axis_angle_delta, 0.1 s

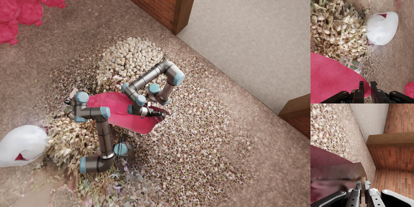R -228 -95 581, -83 -35 -45, -41 -18 90, 9. L 436 187 733, 56 25 -79, 73 31 62, 15. Camera -276 161 1927, 12 -23 -97, -89 -46 0

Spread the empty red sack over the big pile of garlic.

right position: 1.9 0.1 -0.7; rotation: -0.48 0.46 0.74 0.6; gripper: 0.0
left position: 1.3 0.5 1.5; rotation: 0.17 -0.83 0.53 0.6; gripper: 0.0
